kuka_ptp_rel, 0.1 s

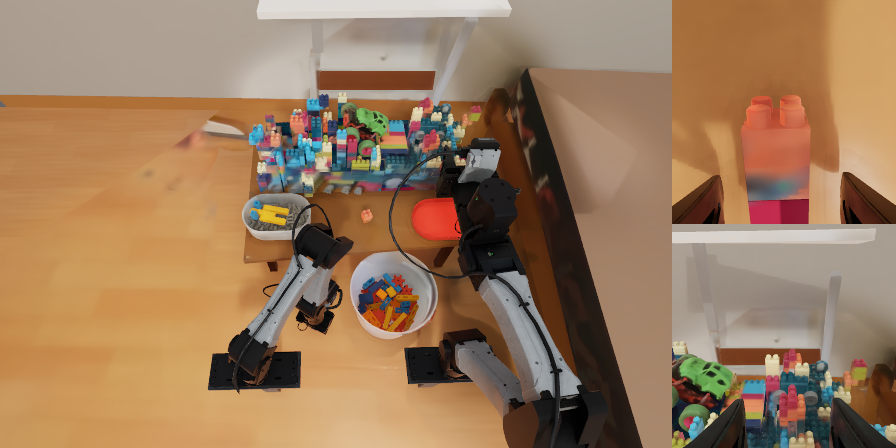R joints 7 52 44 7 7 0, 349 -212 365, 100 0 -1, 0 -100 0, 42. L joints -35 162 44 32 -1 -9, 187 99 -271, 7 -3 -100, -45 -89 -1, 57. Camera -131 46 927, 50 -2 -87, -3 -100 0

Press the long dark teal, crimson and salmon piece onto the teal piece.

R: GRIP(43.4)
L: PTP_REL {A1 -0.05, A2 0.17, A3 0.13, A4 0.05, A5 0.00, A6 -0.05}
L: GRIP(58.2)
